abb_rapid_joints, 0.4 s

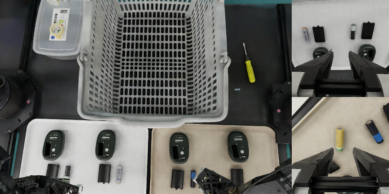R joints 40 11 24 0 56 -11, -233 -191 48, 1 0 -100, 62 79 0, 32. L joints -43 0 15 0 75 50, -239 207 170, -1 -1 -100, 4 100 -1, 25. Camera -163 -14 797, 24 4 -97, 5 -100 -3
T_ROB_R: MoveAbsJ [39.9,11.1,23.8,0.0,55.5,-11.3], vmax, fine, tool0;
T_ROB_R: g_MoveTo 32.3;
T_ROB_L: MoveAbsJ [-43.2,0.4,14.7,0.0,74.5,49.6], vmax, fine, tool0;
T_ROB_L: g_MoveTo 25.2;

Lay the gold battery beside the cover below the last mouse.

T_ROB_R: MoveAbsJ [40.8,14.2,25.5,0.0,50.7,-8.4], vmax, fine, tool0;
T_ROB_R: g_MoveTo 32.5;
T_ROB_L: g_MoveTo 26.2;
